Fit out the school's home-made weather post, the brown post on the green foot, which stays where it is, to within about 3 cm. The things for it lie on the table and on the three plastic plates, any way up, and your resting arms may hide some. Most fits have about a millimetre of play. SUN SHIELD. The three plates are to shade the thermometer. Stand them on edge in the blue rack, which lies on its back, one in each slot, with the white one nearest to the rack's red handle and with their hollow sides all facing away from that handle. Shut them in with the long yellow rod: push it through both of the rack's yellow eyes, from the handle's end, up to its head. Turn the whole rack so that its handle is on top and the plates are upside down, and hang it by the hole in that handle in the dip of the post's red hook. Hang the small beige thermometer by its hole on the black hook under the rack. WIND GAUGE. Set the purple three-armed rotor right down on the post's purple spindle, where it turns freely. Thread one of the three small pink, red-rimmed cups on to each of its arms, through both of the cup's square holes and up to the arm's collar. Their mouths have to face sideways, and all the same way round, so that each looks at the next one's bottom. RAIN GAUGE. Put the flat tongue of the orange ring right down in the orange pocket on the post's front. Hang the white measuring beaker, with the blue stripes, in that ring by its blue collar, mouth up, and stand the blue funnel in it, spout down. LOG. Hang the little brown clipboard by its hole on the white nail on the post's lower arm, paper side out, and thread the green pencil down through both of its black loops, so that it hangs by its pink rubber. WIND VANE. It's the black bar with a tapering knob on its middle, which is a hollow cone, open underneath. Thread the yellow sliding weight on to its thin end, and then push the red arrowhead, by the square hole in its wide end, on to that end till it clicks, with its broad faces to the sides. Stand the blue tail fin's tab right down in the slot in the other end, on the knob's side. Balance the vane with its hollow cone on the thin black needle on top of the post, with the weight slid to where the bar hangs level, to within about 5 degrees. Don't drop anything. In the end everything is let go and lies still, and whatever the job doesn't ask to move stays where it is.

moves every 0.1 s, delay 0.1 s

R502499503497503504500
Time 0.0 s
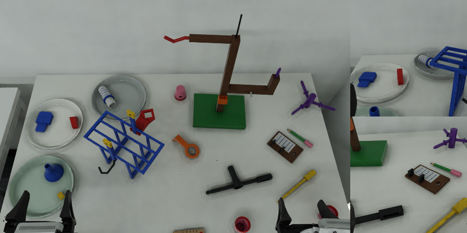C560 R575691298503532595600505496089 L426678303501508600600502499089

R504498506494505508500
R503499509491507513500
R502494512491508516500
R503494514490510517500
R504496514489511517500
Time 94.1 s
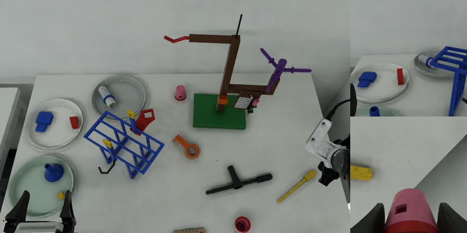C560 R606698330526586543553450568041 L426678303501508600600502499089

R502457564532497496490
R501454564534497496490
R501452564535498496490
R501449562535498497490
R501445561536498497490
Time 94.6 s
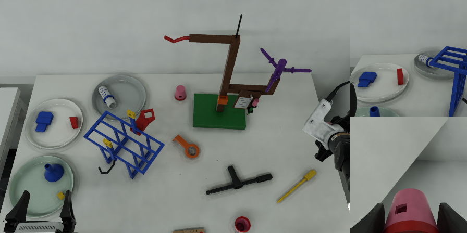C560 R607690349527569567548430553041 L426678303501508600600502499089

R501442559537498496490
R500440557537498495490
R499438554538499495490
R499435550539499495490
R497436543538500495490
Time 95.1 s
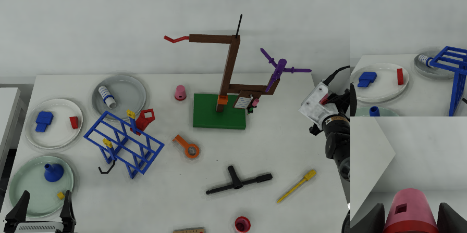C560 R606682368526545585543415532041 L426678303501508600600502499089

R496436537536500495490
R495440527532500496490
R495443519528500497490
R496446513525501498490
R497449508522502498490
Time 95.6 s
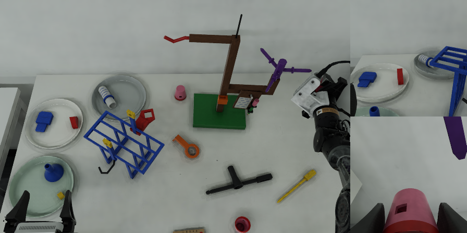C560 R603678379525526593539409515041 L426678303501508600600502499089

R497452504520502499490
R497454502518503499490
R498457500517503499490
R500457500516503499490
R503456500517502498490
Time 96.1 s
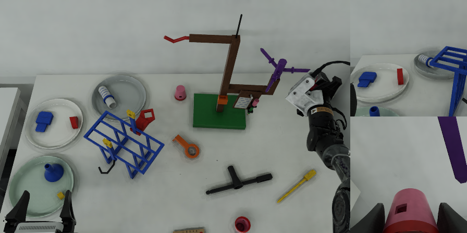C560 R600678380525524594539409513041 L426678303501508600600502499089

R504454501517502498490
R504453501517502498490
R505453501517502499490
R505453501517502499490
R504457501516502499490
R504464501514502499490
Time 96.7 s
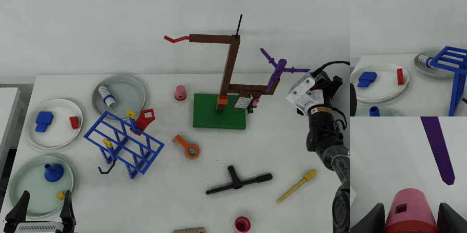C560 R600674380525520595539408509041 L426678303501508600600502499089

R503474501510502499490
R503484501507501499490
R502492501503501499490
R501498501
R500500500
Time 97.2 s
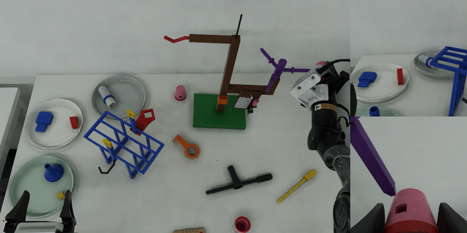C560 R601666381527509596538407498041 L426678303501508600600502499089

hold
hold
hold
hold
hold
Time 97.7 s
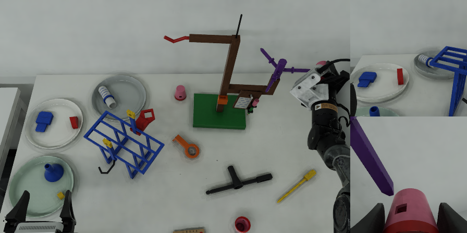C560 R602666381528509596537407498041 L426678303501508600600502499089

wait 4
R496501500
R493501500
R492500500500500499490
R494500500
R497500499
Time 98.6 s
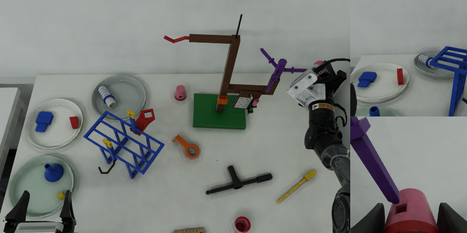C560 R599666381527509596537407498041 L426678303501508600600502499089

hold
hold
hold
hold
R498500499
R496500500
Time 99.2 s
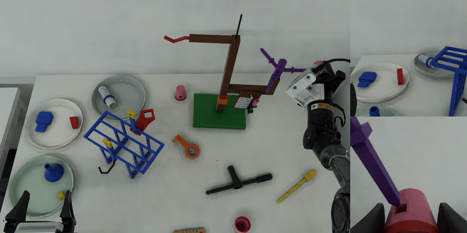C560 R599666381528509596537407498041 L426678303501508600600502499089

R494500500
R494500500
R494500500
R494501500
R493501500
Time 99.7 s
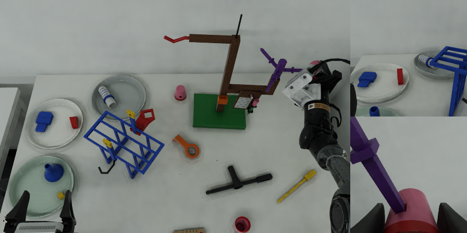C560 R597666381528509596537407498041 L426678303501508600600502499089

R492501500
R493501500
R493500501
R492499501
R492498501
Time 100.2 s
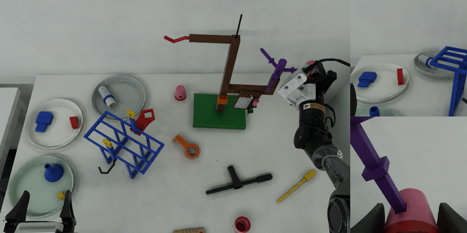C560 R594666381528509596537407498041 L426678303501508600600502499089

R492497502
R492497503501500500490
R492496504
R492497504
R492500504
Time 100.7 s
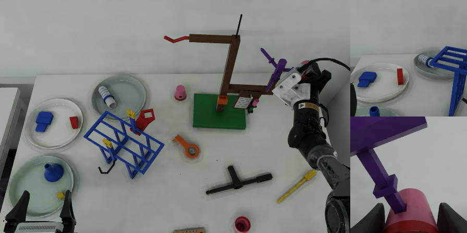C560 R590666381528509596537407498041 L426678303501508600600502499089

R492503504
R494503504
R493504504
R492504503499499499490
R491505503
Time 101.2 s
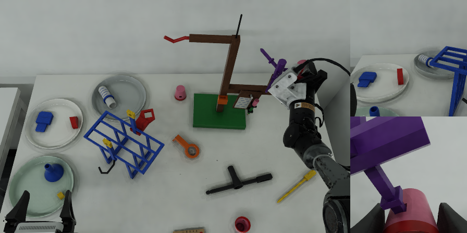C560 R588666382528508596537407497041 L426678303501508600600502499089

R494503502
R496502500
R498502500
R498502501
R498502501
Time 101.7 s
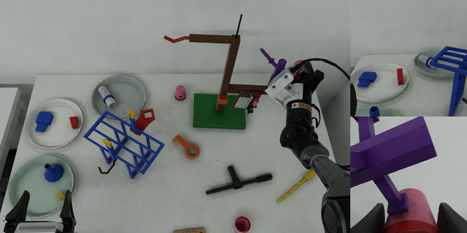C560 R587666382528508596537407497041 L426678303501508600600502499089

R498502501
R498501501
R498501501
R498502501
R499502501
hold
R499501501
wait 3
R500502498499505500490
R500502495499510500490
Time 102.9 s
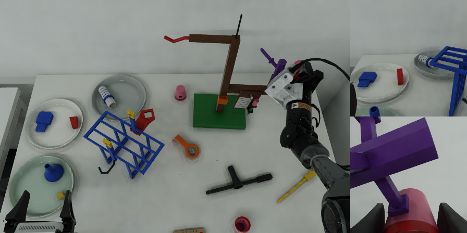C560 R586666382528508596536407498041 L426678303501508600600502499089

R501501492500515501490
R502500492500517501490
R501501492500517501490
R501501493500516500490
R501501495500511500490
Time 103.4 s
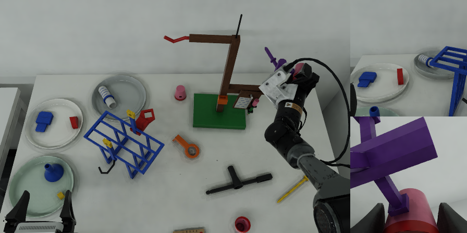C560 R586666379546509588536407491041 L426678303501508600600502499089

R500501498500505499490
hold
R499502501
R498502501
R498502501
R498502501
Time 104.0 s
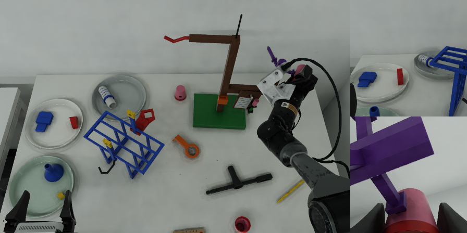C560 R587666377552509585535407488041 L426678303501508600600502499089

R498501501
R498501501
hold
hold
hold
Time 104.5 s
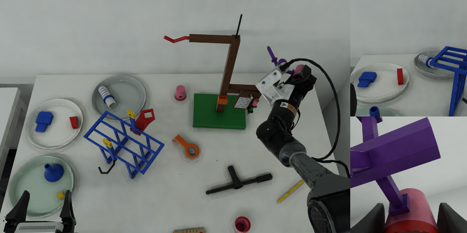C560 R586666378552509585534407488041 L426678303501508600600502499089

hold
R500500500500500500514
R500500500500500500512
R500500500500500500508
hold
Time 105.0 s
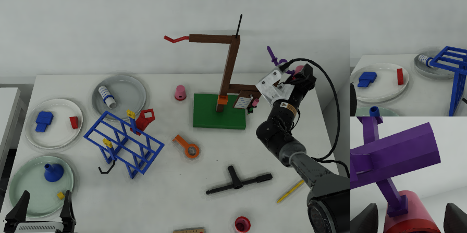C560 R586666378552508585534407488052 L426678303501508600600502499089

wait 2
R497499491
R494498485
R493497481
R495494481
R499495487
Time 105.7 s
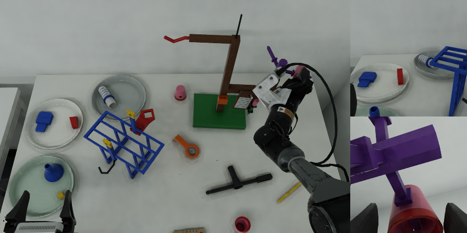C560 R583666374550508586533406489052 L426678303501508600600502499089

R500497489
R498499491
R497500490
R496501490
R497501490
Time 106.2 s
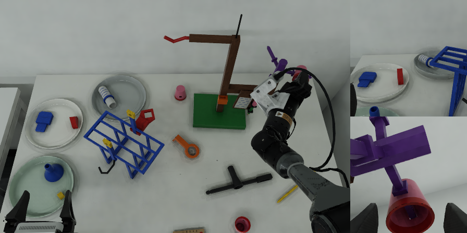C560 R581665371551508586533406489052 L426678303501508600600502499089

R497501490
R499500493
R501500495
R502500497
R502501497
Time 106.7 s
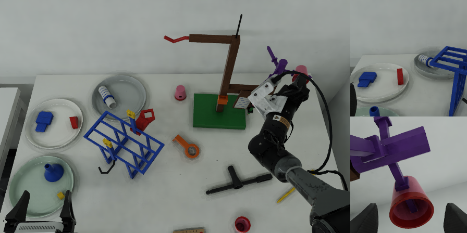C560 R580665369551508586533406488052 L426678303501508600600502499089

R502501497
R502501497
R502501498
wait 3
R488503491499500500500
R476506483498500499500
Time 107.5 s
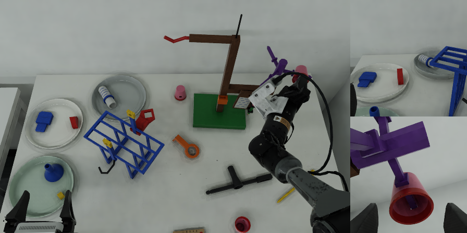C560 R580665368552508585534407488052 L426678303501508600600502499089

R477506485
R474506484499499501500
R471506483500498503500
R465507480501498504500
R474506486501498503500
